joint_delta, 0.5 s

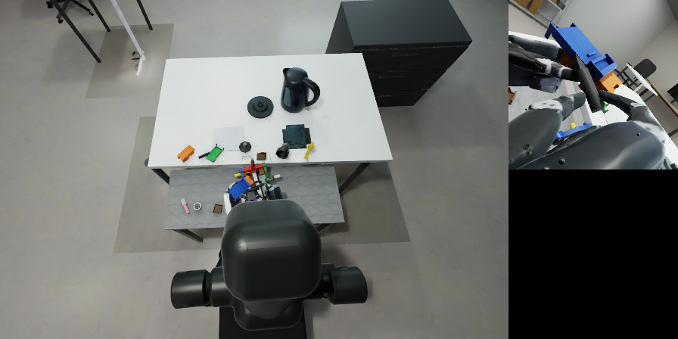R joints 0 -2 29 -20 -31 -2 -19, 358 26 156, 45 89 -8, 69 -29 66, 13, tips -2 102 165, -2 141 179, -10 98 117, -31 99 119, -48 100 120. L joints 4 2 -29 -11 5 -16 37, 369 83 152, 57 -73 39, 70 67 24, 40, tips -7 108 159, -6 171 168, 8 110 110, 33 113 109, 41 114 111. Camera 40 24 1092, 40 1 -92, -2 -100 -2

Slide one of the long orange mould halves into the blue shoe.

R504500502500494501497487t500500500i500500500 L506498495516513461532460t500500500i500499500
